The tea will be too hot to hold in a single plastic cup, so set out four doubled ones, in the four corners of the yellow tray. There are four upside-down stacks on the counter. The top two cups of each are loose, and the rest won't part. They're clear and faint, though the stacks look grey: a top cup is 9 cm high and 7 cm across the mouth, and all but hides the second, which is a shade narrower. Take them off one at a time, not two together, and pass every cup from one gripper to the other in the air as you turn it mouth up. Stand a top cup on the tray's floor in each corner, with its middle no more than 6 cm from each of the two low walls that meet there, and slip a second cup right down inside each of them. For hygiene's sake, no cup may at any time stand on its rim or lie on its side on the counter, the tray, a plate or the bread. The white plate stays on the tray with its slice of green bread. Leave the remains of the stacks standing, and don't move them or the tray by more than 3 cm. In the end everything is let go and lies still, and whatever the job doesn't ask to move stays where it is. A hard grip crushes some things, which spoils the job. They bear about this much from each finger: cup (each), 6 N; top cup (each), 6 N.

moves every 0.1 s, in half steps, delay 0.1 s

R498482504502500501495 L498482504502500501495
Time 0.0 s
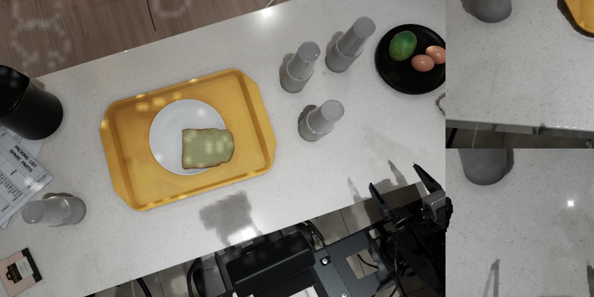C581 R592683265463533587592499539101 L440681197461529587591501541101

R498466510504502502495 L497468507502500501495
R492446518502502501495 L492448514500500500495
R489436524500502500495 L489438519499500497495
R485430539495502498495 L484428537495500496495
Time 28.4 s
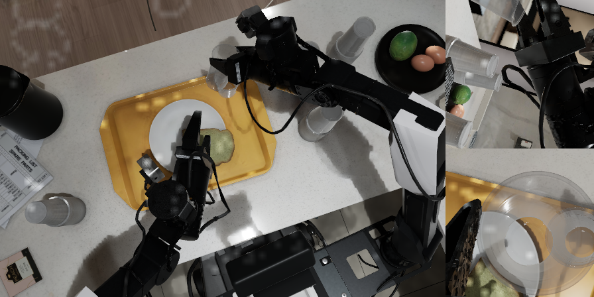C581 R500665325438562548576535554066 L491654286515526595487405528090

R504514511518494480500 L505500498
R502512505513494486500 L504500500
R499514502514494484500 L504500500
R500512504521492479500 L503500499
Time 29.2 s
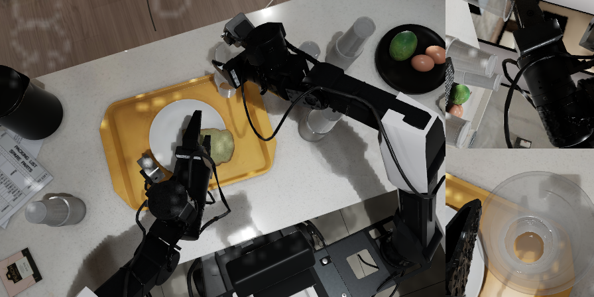C581 R502669328449563558576501565066 L491653286515526595487405528090

R495506496
hold
hold
hold
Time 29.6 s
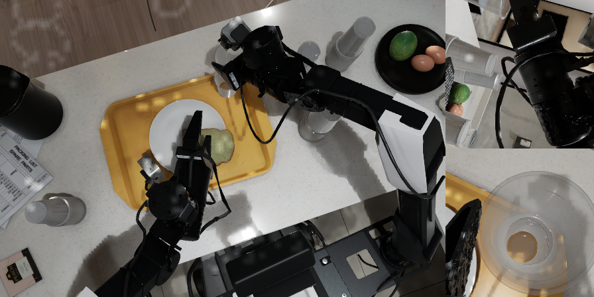C581 R502669328450564558576500565066 L492653286515526595487405528090

hold
R498516499
R497530497
R500554496
R499568497
R503576499
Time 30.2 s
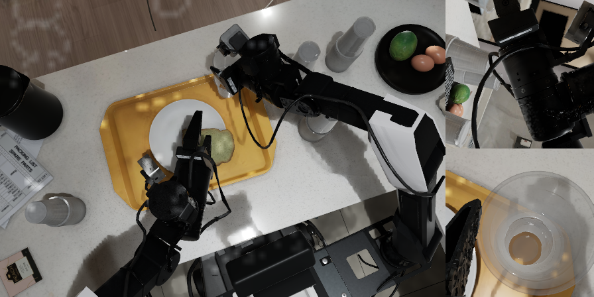C581 R500677327449563559576500565066 L492653286515526595487405528090

R503576499
R505562502
R505548502
R505530504
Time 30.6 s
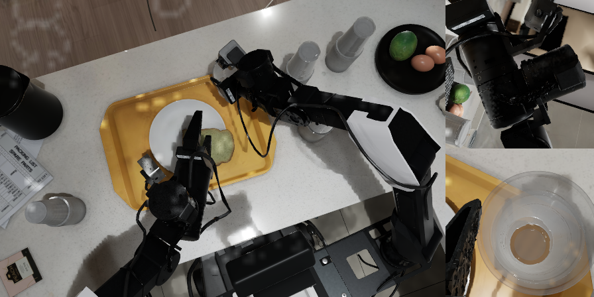C581 R500689327449563559576500566066 L492653286515526595487405528090

R503520503
R503510503498500499518
R503506503498500499518
R505502504500502500510
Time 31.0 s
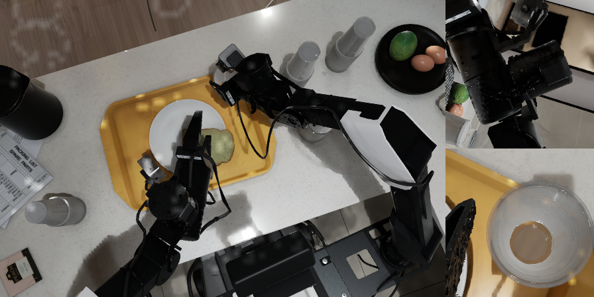C581 R500692327449564558575500566082 L492653286515526595487405528090

R505502504
R503500503
R503500503
R505478502
R508456501
R522426495501502503495
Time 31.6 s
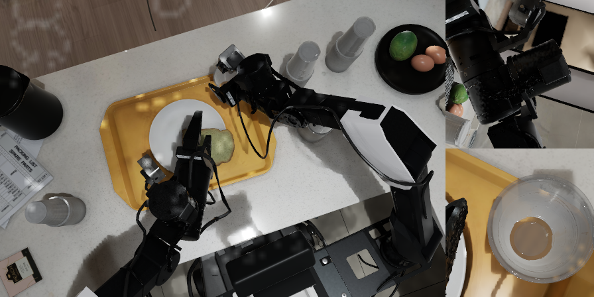C581 R501691326451566557575499566083 L492653286515526595487405528090

R535400491503504503495
R557398481503506503500
R571404475503506503500
R577428471
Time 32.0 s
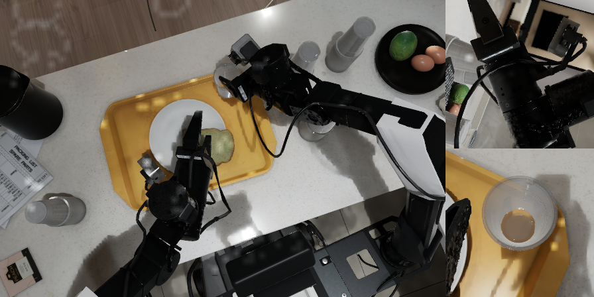C581 R510674323451565559577499564079 L492653286515526595487405528090

R573448474
R571462475499504502500
R572468475
R573470474502506501500
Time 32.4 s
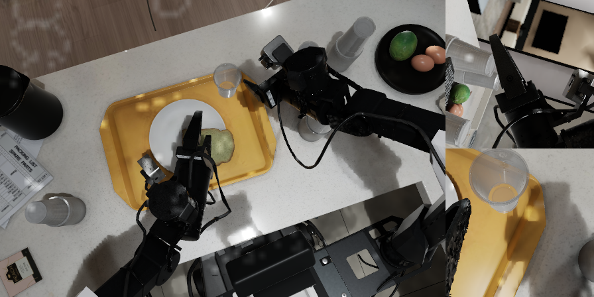C581 R523667317452565559578500563079 L492653286515526595487405528090

R564474478
R563478476501504503500
R570482476501506503500
R570484476502506501500
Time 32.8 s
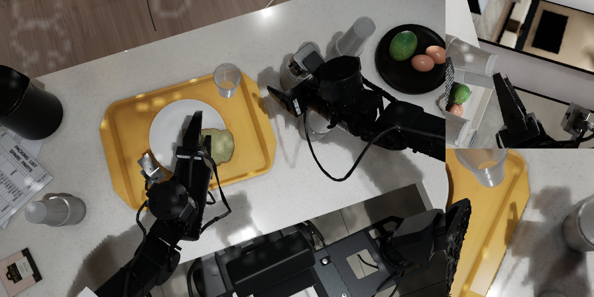C581 R535664312454565561580500561079 L492653286515526595487405528090

R563484478502506501500
R555490481
R549494483499506502500
R544496485499506502500
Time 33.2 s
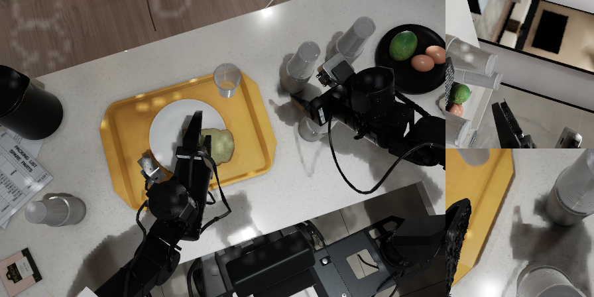C581 R545663308456564562581500558079 L492653286515526595487405528090

R540496485502506501500
R536498488502506501500
R531498490
R520496496
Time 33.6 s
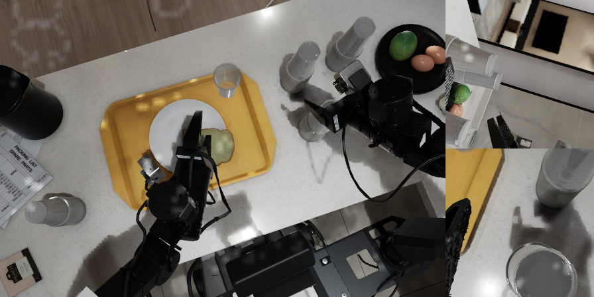C581 R552664306457565563583500556079 L492653286515526595487405528090

R517498497500506500500
R517500497
R515500496
R515500496502504501500
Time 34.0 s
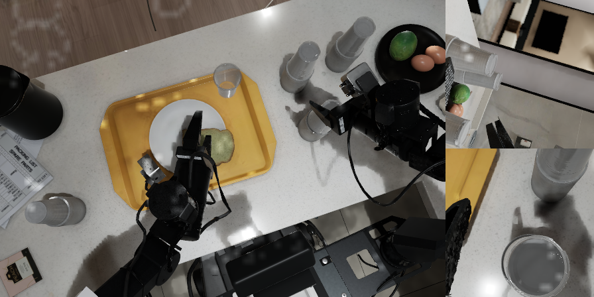C581 R554664305458565564584500555079 L492653286515526595487405528090

R518502495502506501500
R512500497
R510500498
R509502500499506502500
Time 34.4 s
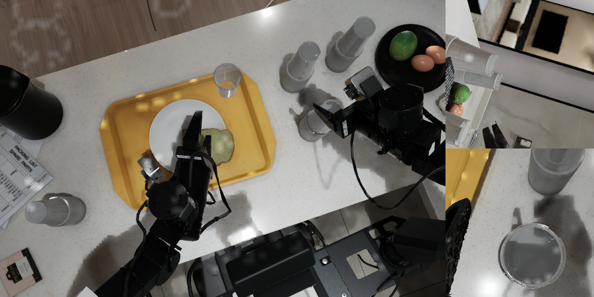C581 R555665304459564565584500554079 L492653286515526595487405528090

R509502500
R506500501
R504498502
R504496502
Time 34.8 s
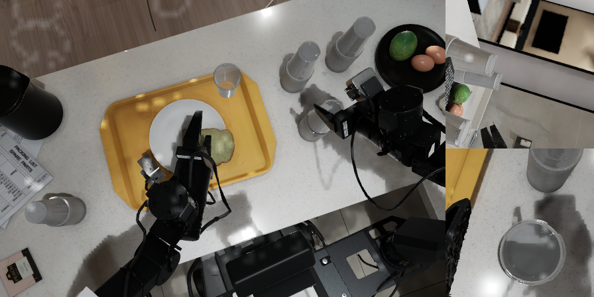C581 R556666304460565565585500552079 L492653286515526595487405528090

R504496502
R504496502
R504496502
R504496502
R504498502
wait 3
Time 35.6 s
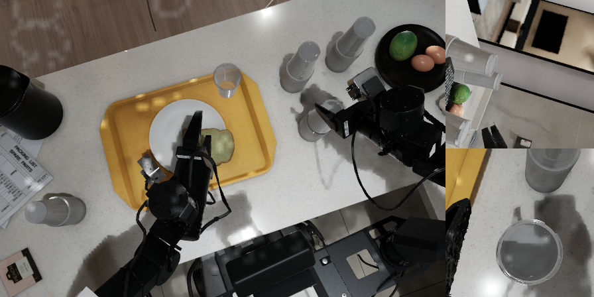C581 R557665304460565565586500552079 L492653286515526595487405528090

hold
R503524493502500501495
R506548483502500501495
R506568483499500497495
R501570492499500497495
R500554496499498497495
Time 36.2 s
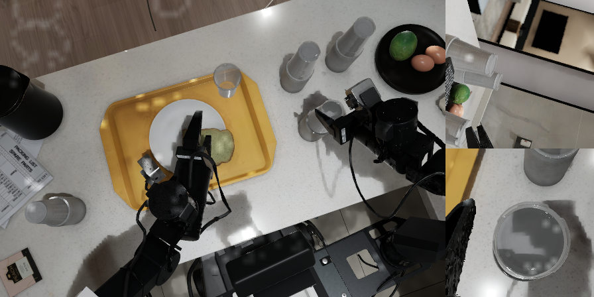C581 R557674302460562568586500551071 L492653286515526595487405528090

R500544496495498496495
R498520499496500498495
R498510499498500499495
R498506499500498500495
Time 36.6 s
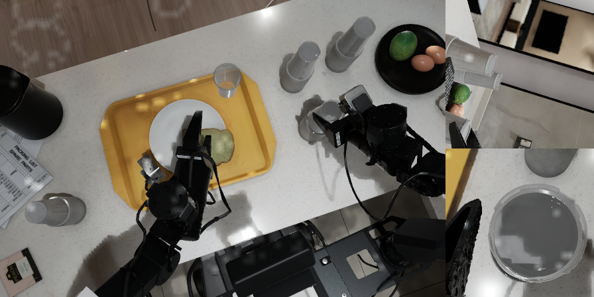C581 R558679302461563567586500551064 L492653286515526595487405528090

R498506499498498499495
R498504499498500499495
R498504499498500499495
R499506497498498499495
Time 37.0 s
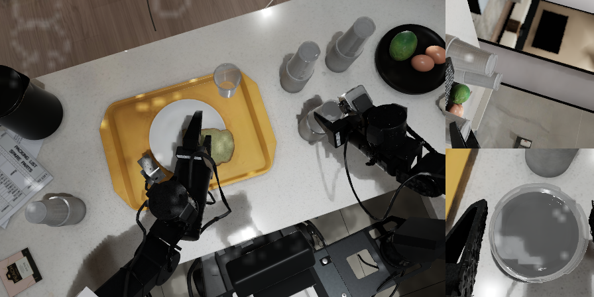C581 R558679302461563567586500551057 L492653286515526595487405528090

R499506497498498499495
R498504499498498499495
R498502499498500499495
R498504499499500497495
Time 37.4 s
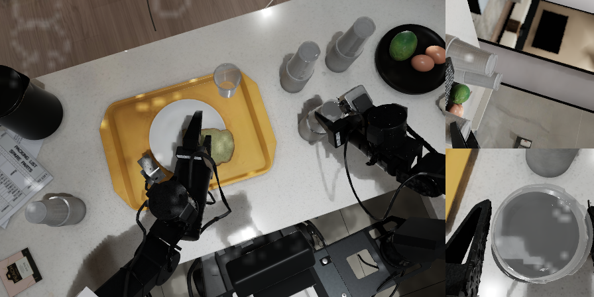C581 R558679302460563567586500551054 L492653286515526595487405528090

R499506497499498497509
R499486497
R499464497
R498440499
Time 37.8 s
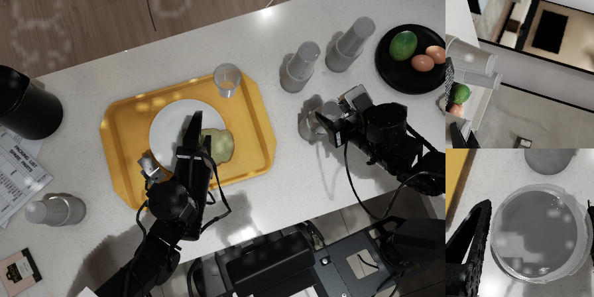C581 R558678302462565565586499551054 L492653286515526595487405528090

R496422500
R496436500
R496436500
R496432498
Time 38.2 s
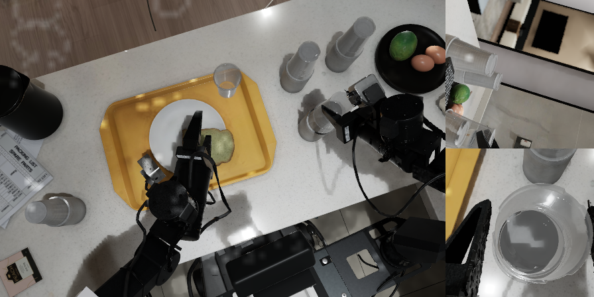C581 R558666302462565565586499551054 L492653286515526595487405528090

R496430500
R480446500494502513500
R468458499487504520500
R452474498482502525500
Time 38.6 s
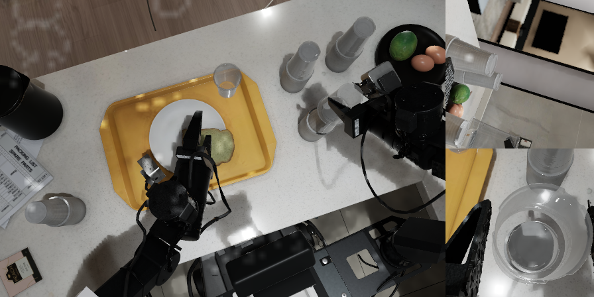C581 R556653302459564565587508548054 L492653286515526595487405528090

R442490498479504528500
R440502497476504529500
R439504495474502528500
R441506495477504527500
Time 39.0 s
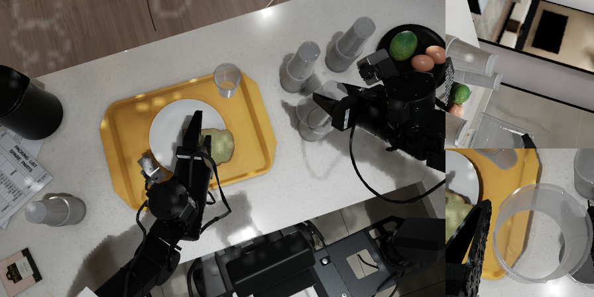C581 R546652301448564557585534540054 L492653286515526595487405528090

R438506496478504530500
R437508494476504529500
R440510493476504529500 L500502500
R438510492478504530500
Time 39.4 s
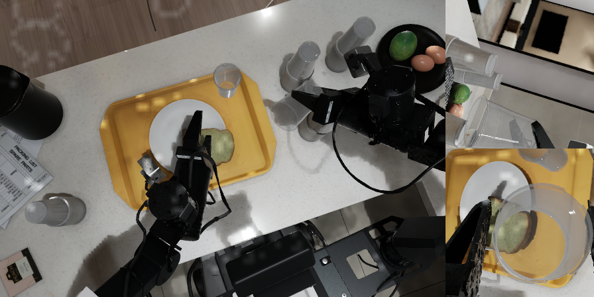C581 R535652301437559550576558528054 L492653286515526595487405528090

R441510491478506530500
R444514488477504527500
R448514490477502527500
R455512488476504529500
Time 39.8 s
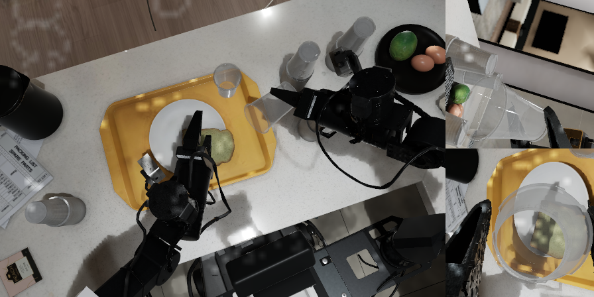C581 R524652300427551545562577514054 L492653286515526595487405528090

R459514488476504529500
R464512488476504529500
R467512490477504527500
R480510491487502514500
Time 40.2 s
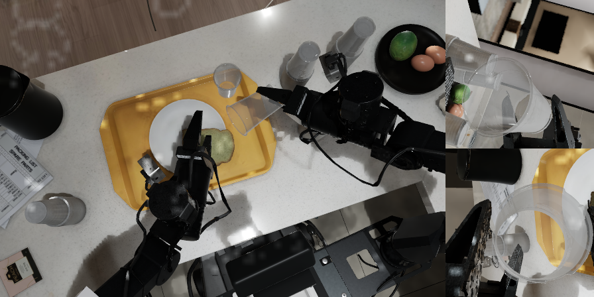C581 R518652299418541541543590496054 L492653286515526595487405528090

R483510490488502517500
R480504491483504523500
R484510491486502516500
R484510491486502518500
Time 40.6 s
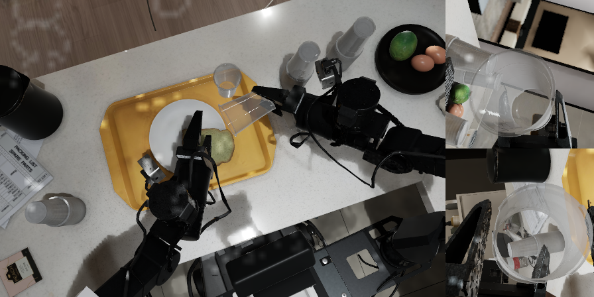C581 R515652298415534541531594487054 L492653286515526595487405528090

R483506490480504524500 L500502500
R486510492486500516500
R487510490488500512500
R486506492486502516500
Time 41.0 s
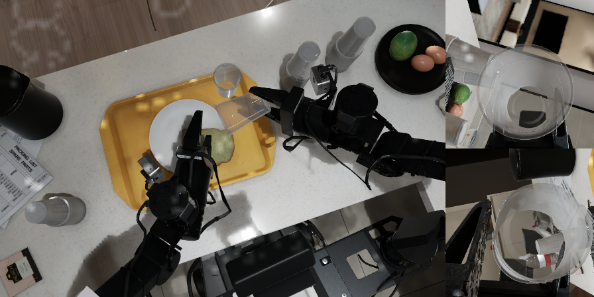C581 R513652297412525540517596476054 L492653286515526595487405528090

R488508492491500509500
R492510494
R495506496
R495504496
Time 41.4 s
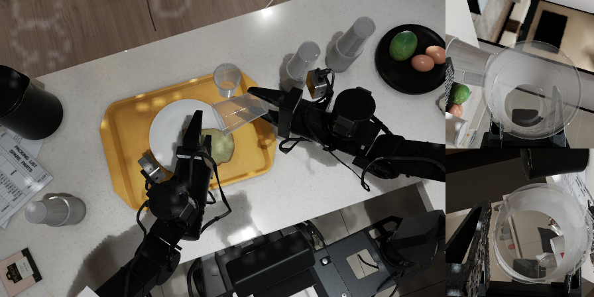C581 R512653297411523540512595473054 L492653286515526596487405528090

R495504496
R495504496
R495504496
R495504496
R497504497
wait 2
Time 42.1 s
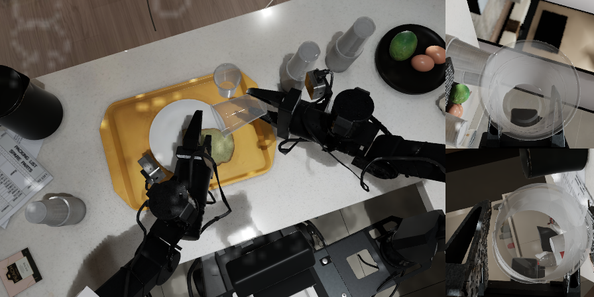C581 R512653296411523540513595472054 L492653286515526596487405528090

hold
L514498504500500500495
L527496508500500500495
L538500513498502499495
L537498515500502500495
L523500508499500502495
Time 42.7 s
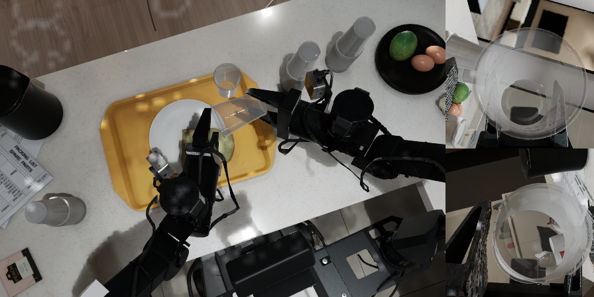C581 R512653296411523540513595472054 L497653288515526595487405528084

L511500500500500500495
L503498499500500500495
L503498499500500500495
L503498499500500500495
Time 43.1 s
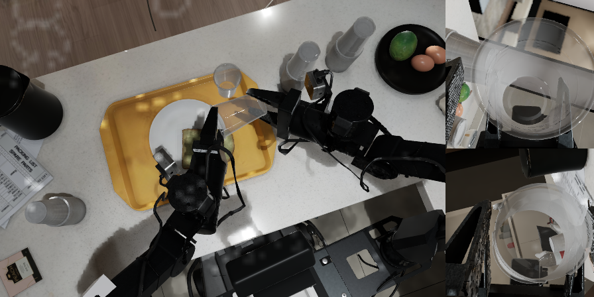C581 R512653296411523540513595472054 L498654289514526595487405528077

L503498499500502500495
L500498500500500500495
L500498500500500500495
L500496500500500500495
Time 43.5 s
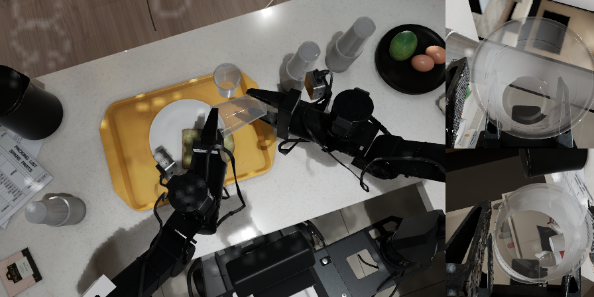C581 R512653296411523540513595472054 L498653289515526595487405528071

L500498500500500500495
L500498500500500500495
L500498500500500500495
L500498500500500500509
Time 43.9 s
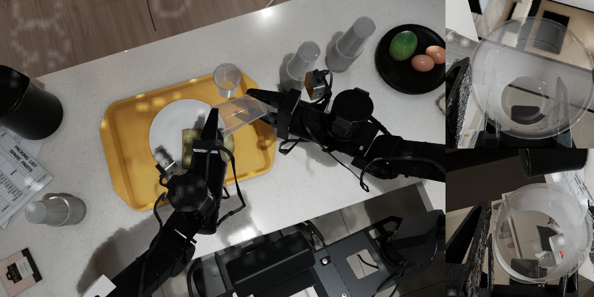C581 R512653296411523540513595472054 L498653289514526595487405528069

R502498501500500500521
R504500502500500500521
R520500509504500495512 L491502491500504504500
R535502514509498491500 L479504484500506509500
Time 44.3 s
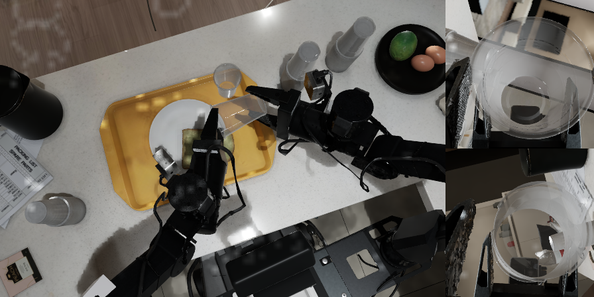C581 R512654296411524538514595473075 L498653289515526595489405528069

R546500519514498482500 L481514478501510522500
R549498518520498476500 L487518479503512532500
R548496515520496474496 L506526483501514531500
R548492515520496476500 L515530487501514531500
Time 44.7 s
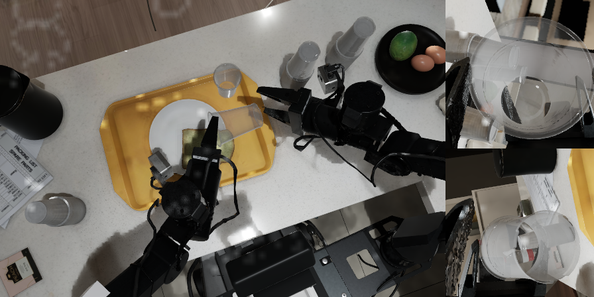C581 R520656298414534537531594485074 L497657285518529594510404527069

R548494515520498476500 L520526489501516533500
R547498512520496476500 L525526489501516533500
R546498510520496474500 L528528491501518533500
R548498511520496474500 L530530492501518533500
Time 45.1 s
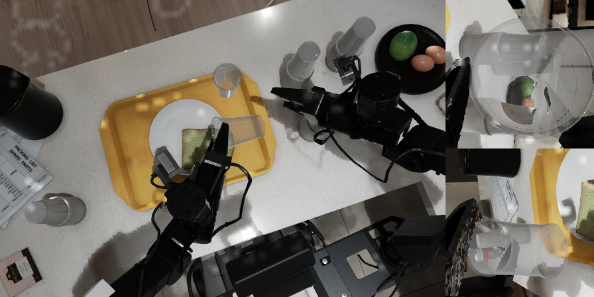C581 R528657299419544538548588500072 L500660283520531593536409522069

R549498509520496476500 L530530492501516533500
R549500509520498474500 L530530492501516533500
R548502506520496474500 L529528493499516532500
R548502506522496475500 L528528495498516534500
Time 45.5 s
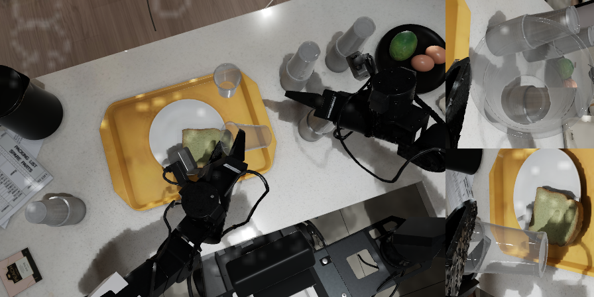C581 R537658300426553541563576515072 L506666282523536590559421516069

R548504506520498474500 L530526496501516533500
R548506506520498474500 L530524496503516532500
R547508503520496474500 L528526495501516533500
R549508504520496474500 L528526495501516533500
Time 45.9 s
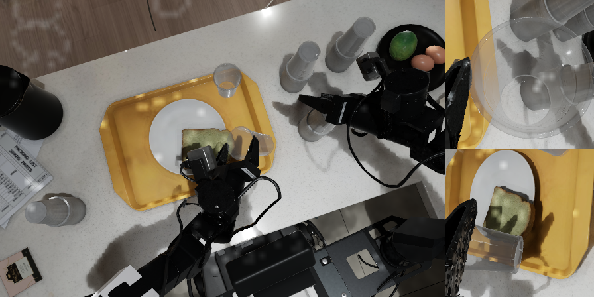C581 R545659301434559547574560529072 L511671281524541588578438508069

R545512503519496473500 L526526496501516533500
R540512503519498473500 L526528496501516533500
R535514500520496474500 L523526497501516533500
R529512498520496474500 L521522498501516531500
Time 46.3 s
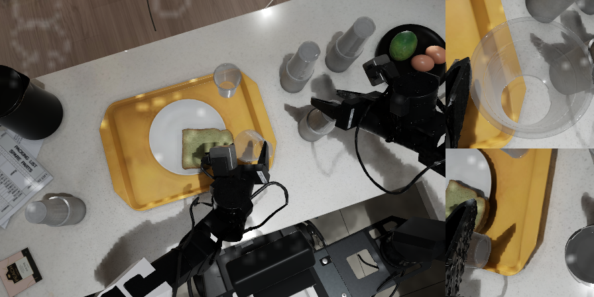C581 R552662302444563553582540540072 L515676281523546586592460497069

R518508499511498485500 L512514499501510518500
R512504499511496485500 L509512500500510520500
R514508502515496481500 L509514500501512527500
R510506498513496486500 L510512498501508518500
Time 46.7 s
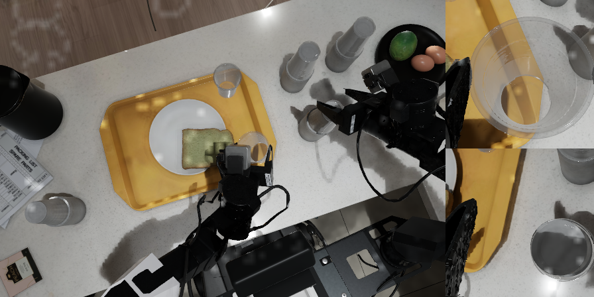C581 R556664302451565558586524545072 L517679281522549584597476489069

R508508497514496484500 L508512497500510520500
R509508500517496477500 L505512498502514529500
R505506498511496485500 L504508500502510521500
R502506496509496489500 L505510498500508515500
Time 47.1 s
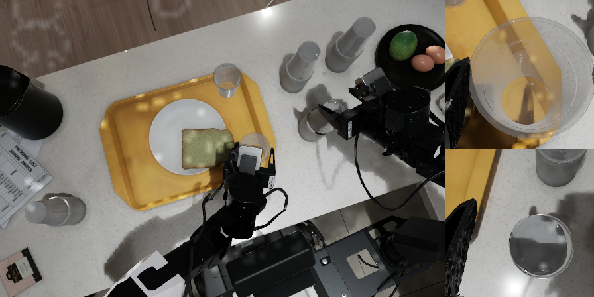C581 R557666302457565563587509549072 L518681281520552583598491482069

R504510500514496482500 L503512499500508520500
R501506498509496489500 L503508499501506513500
R499502497 L505504498
hold
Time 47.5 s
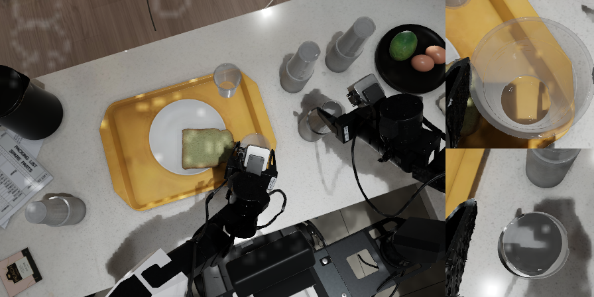C581 R557667302460564566586500551072 L518683281519553583598500478069

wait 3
R504516500 L501518498
R505534498 L501536498
R508550497498500499495 L499554497
R505554498498500499495 L497564497
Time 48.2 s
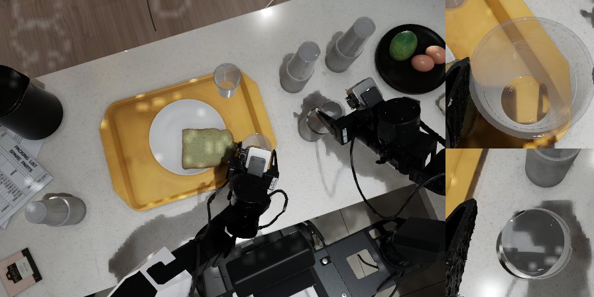C581 R558671302459563567586500552069 L520686280519552583597500477069

R504552500497502497495 L495558498
R504546500497502497495 L495548498
R504532502498500499495 L494532499
R504522502498500499495 L494522499
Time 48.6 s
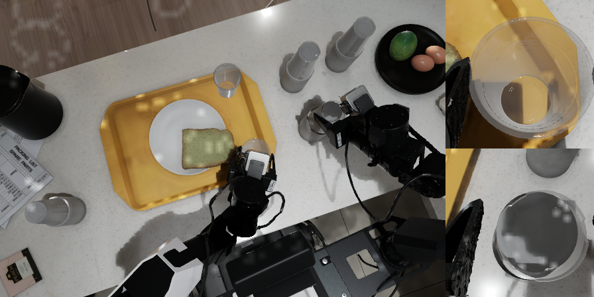C581 R558679301460563566586500552062 L520695280519553583597500477069

R504512502498502499495 L495512502498498499517
R502506501498502499495 L496508500498498499517
R502504501500500500495 L495504502500500500510
R500502500500500500495 L496504500
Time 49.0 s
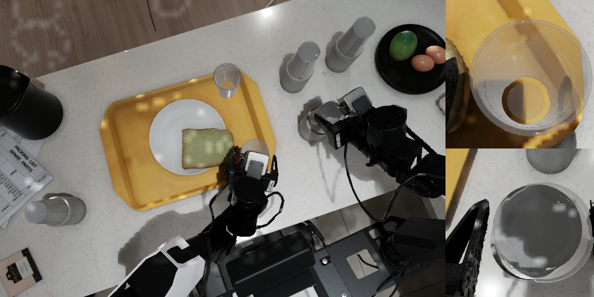C581 R558680301460563566586500551055 L520696280519553583597500477085

R502504501498502499495 L493504501
R502502501498500499495 L494504499
R502502501500500500495 L496504500
R502504501498502499495 L496504500
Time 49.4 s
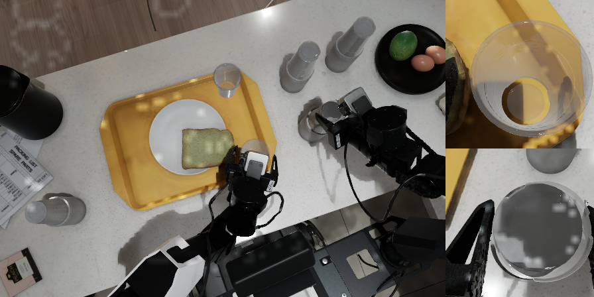C581 R558680301460563566586500551050 L520696280519553583597500477085

R501502503500502500495 L496504500
R500502500500500500495 L496504500
R502482501498500499509 L494486499
R502462501 L491468500
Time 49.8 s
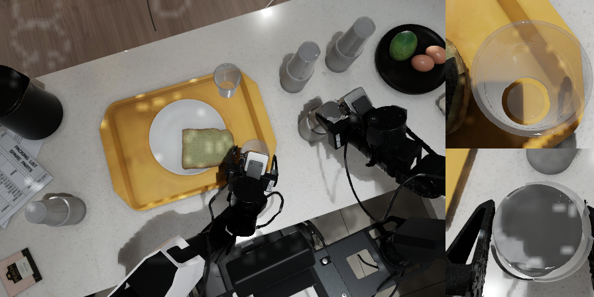C581 R558680301461565566586500552050 L519697280519553583597500477085

R502438501 L491456500499496493500
R498420504 L491444505502492486500
R498434504 L494458504503494488500
R498434504 L493466501501492483500
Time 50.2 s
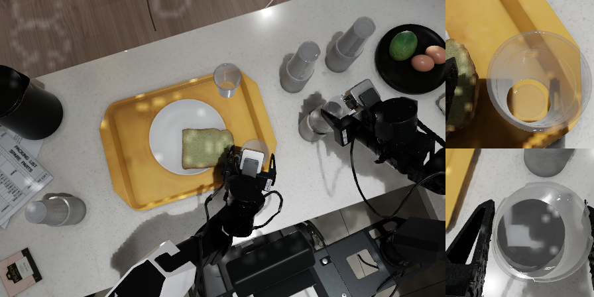C581 R558669302461565566586500552050 L517690280519553583598495480085

R500428500 L489466500500490476500
R497428501 L487464499499490478500
R484442502497502512500 L482460501501488474500
R470456499489504519500 L480458500499486469500
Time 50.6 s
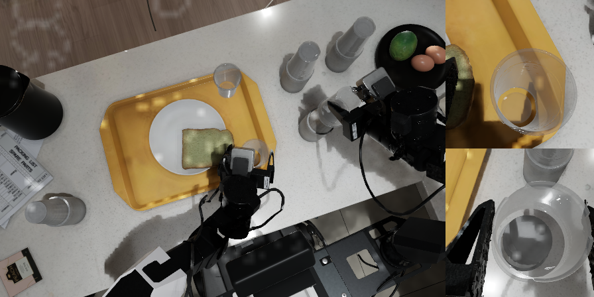C581 R558657301460565565586502550050 L516684280522550584597478488085

R456470500482506525500 L473456501499484467500
R445486500476506529500 L469456501499484467500
R441496500476506529500 L466460502499484467500
R441500500476506529500 L466460502499482467500
